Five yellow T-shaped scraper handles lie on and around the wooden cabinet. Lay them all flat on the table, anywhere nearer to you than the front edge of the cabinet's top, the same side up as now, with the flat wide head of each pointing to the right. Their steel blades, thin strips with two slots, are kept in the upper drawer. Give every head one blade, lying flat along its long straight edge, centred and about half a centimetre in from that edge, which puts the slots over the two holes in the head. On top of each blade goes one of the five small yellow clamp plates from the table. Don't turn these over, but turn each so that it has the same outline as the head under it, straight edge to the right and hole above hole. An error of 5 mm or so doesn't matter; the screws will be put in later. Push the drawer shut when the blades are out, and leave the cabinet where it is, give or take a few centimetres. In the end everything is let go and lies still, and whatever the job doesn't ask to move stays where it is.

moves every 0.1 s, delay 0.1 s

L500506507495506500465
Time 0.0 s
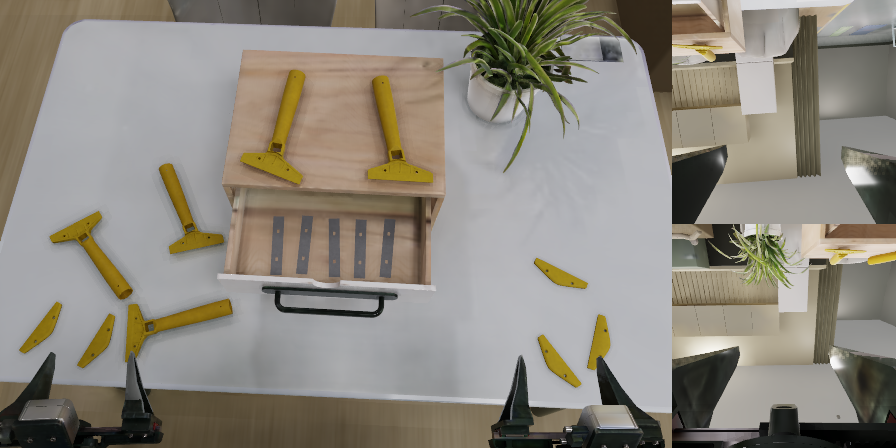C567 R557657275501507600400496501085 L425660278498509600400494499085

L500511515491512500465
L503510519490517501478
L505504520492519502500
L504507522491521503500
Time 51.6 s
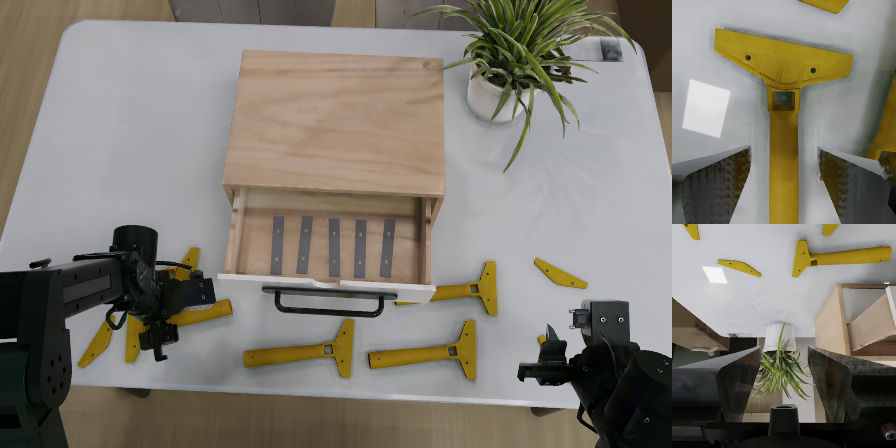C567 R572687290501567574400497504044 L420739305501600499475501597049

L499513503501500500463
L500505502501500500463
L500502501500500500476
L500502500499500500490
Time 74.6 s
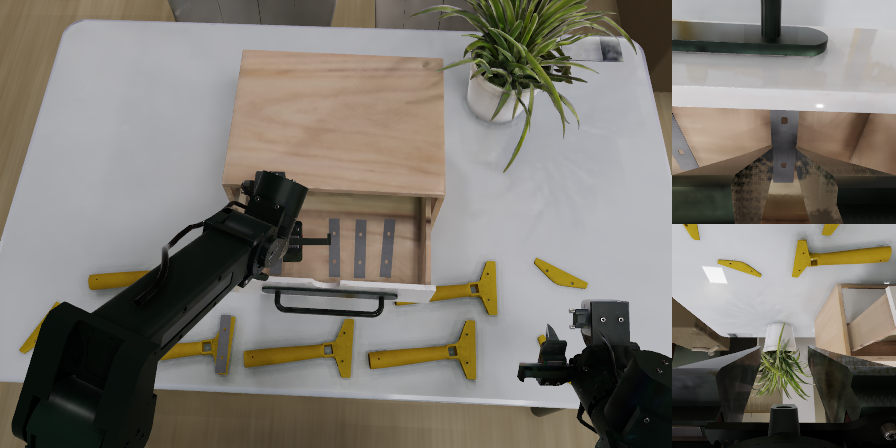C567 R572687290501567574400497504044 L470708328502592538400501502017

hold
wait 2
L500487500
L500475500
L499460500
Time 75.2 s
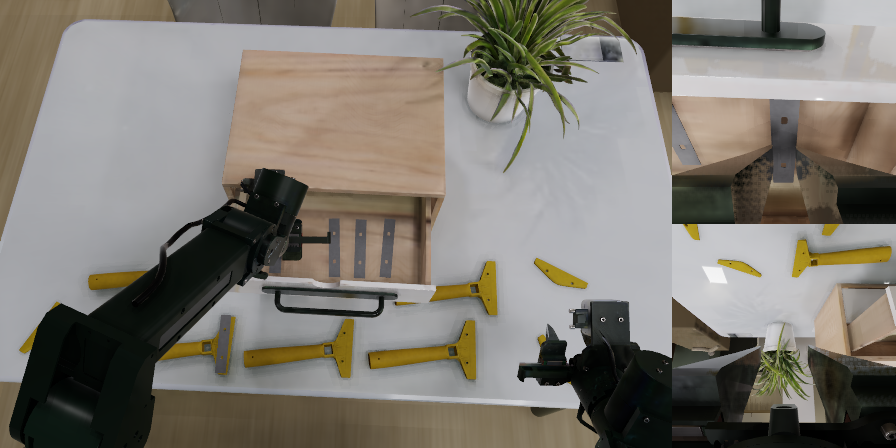C567 R572687290501567574400497504044 L470705328502592539400501502017

L499454498
L477469492
L456486487
L438504485
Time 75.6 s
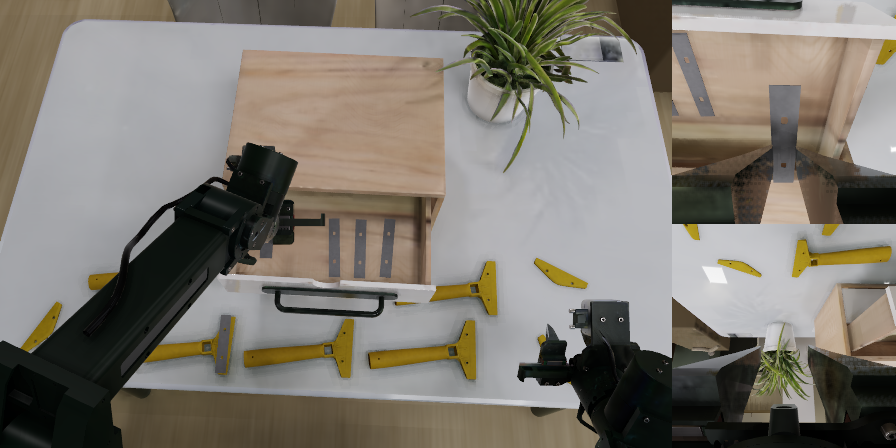C567 R572687290501567574400497504044 L465690327502592540400501502017

L436510488
L439515490500502500490
L440519492
L445529495500503501490
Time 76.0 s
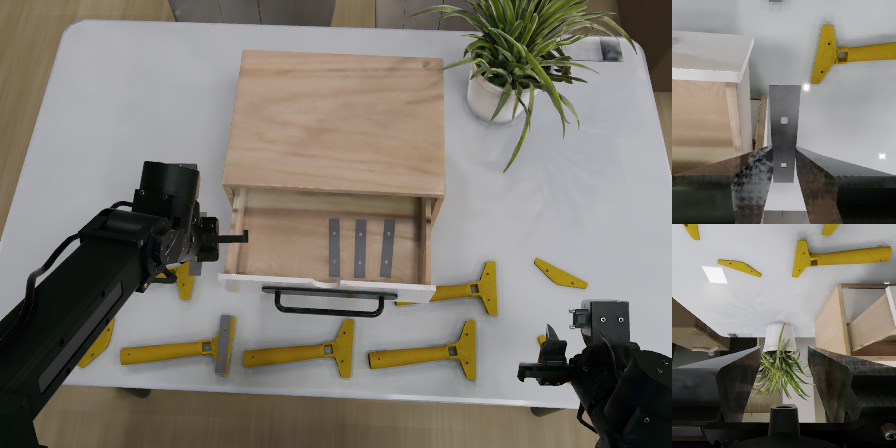C567 R572687290501567574400497504044 L439694322499593538400500500017

L448536498499504501490
L466550506499504502490
L480560511498504503490
L501559515498504503490
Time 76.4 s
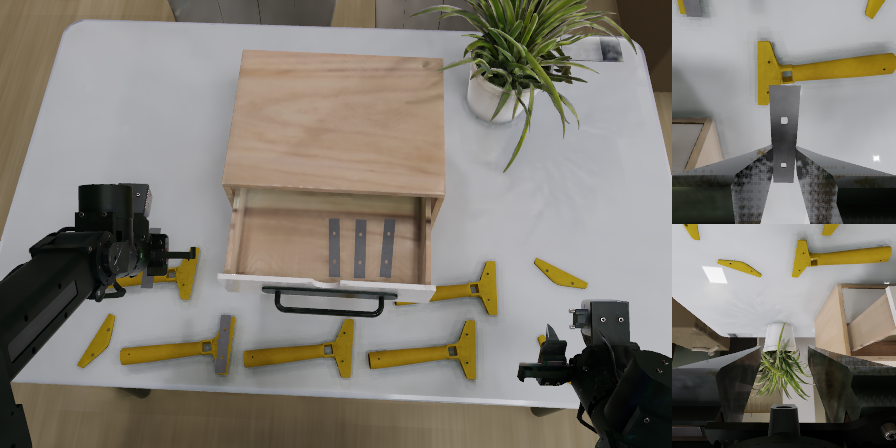C567 R572687290501567574400497504044 L421709322497593536400496501017

L510553518499502503490
L514544518
L515541513500501501490
L508535507
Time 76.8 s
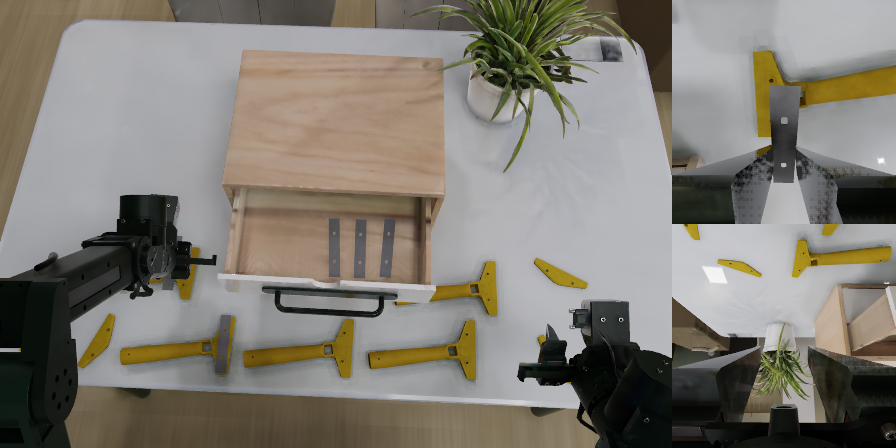C567 R572687290501567574400497504044 L423729327494594534400492505017

L505530503
L502522501
L502517501
L502509501
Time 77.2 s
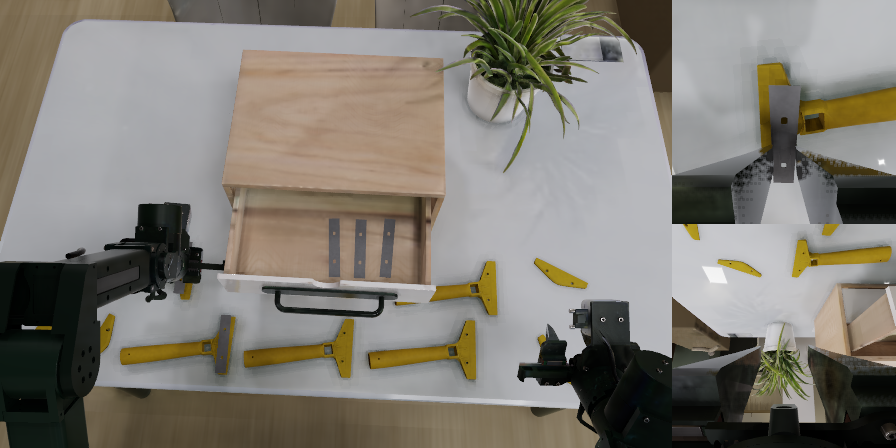C567 R572687290501567574400497504044 L425738328494594533400492505017

L502505499
L502503499
L502503499
L502503499
L502503499
L502503499
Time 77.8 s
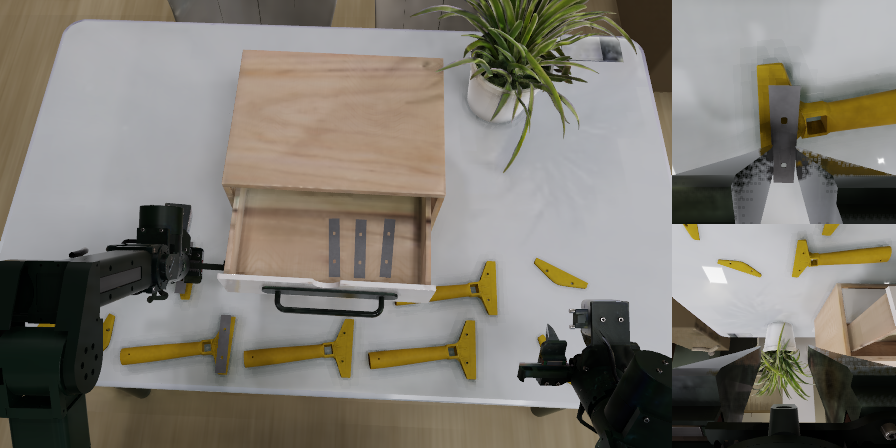C567 R572687290501567574400497504044 L425740329494594534400492505017

L502502499
L502501499
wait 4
L500501497
L500501494500499500490
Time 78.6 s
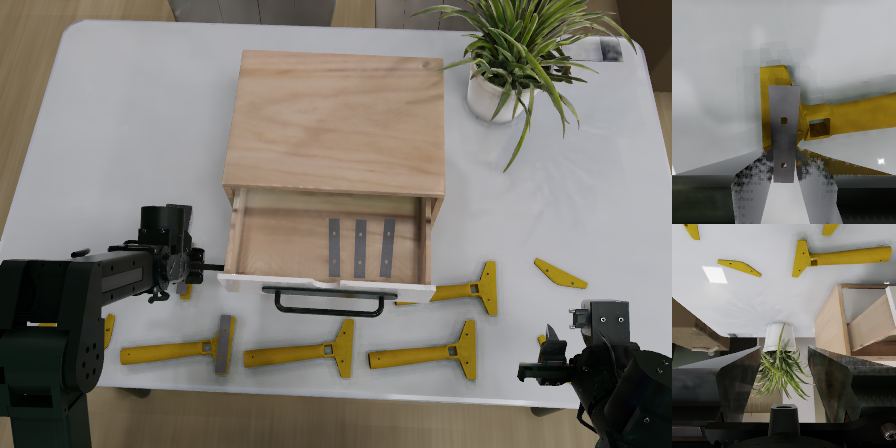C567 R572687290501567574400497504044 L425740328494594534400492505017

L500500496
L500498500
L500496503
L499496502
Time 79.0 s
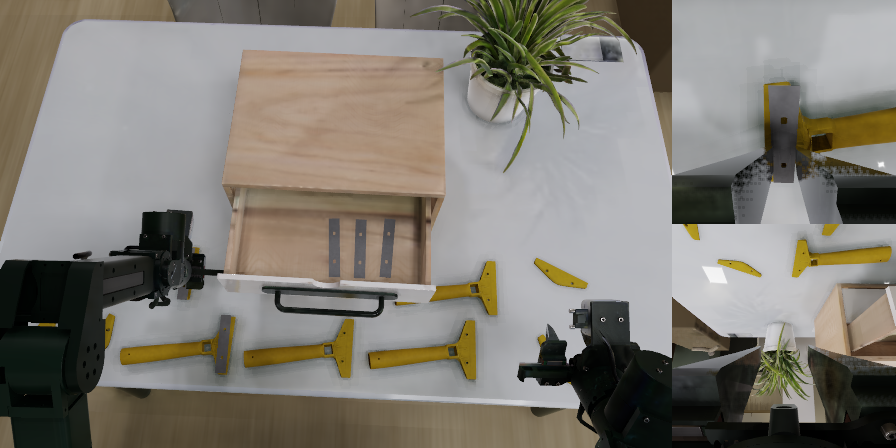C567 R572687290501567574400497504044 L425741327494594533400492504017

L499496502
L499498501
L500499501
hold
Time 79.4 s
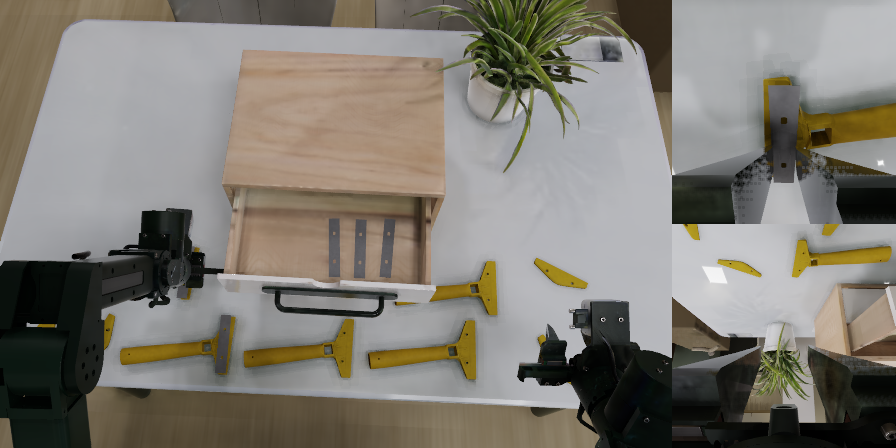C567 R572687290501567574400497504044 L425741327494594534400492504017

L499501501
L499503501500498500490
L499503501
L499503500
L499503500500500501514
L499503500500500501508
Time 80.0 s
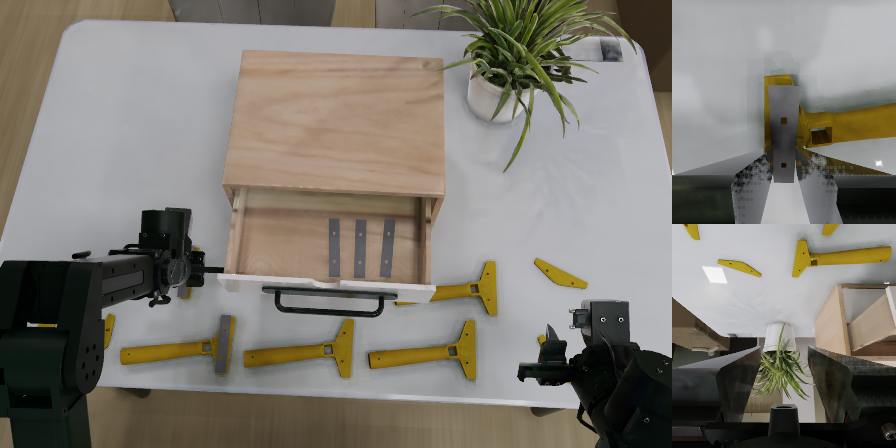C567 R572687290501567574400497504044 L425741327494594534400493503018

L499503499
L500503498
R484499509497500500486 L501489499
R468498518494500500486 L502476499
